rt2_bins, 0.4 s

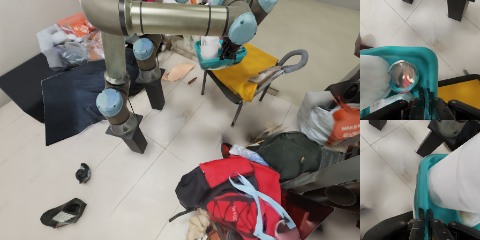R 454 163 610, -33 19 -93, -40 86 31, 6. L 359 286 608, 10 -30 -95, -40 86 -31, 7. Camera 473 -548 1157, -19 48 -86, 96 28 -5

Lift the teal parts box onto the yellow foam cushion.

0 137 143 124 126 127 130 254 136 143 124 128 128 130 255
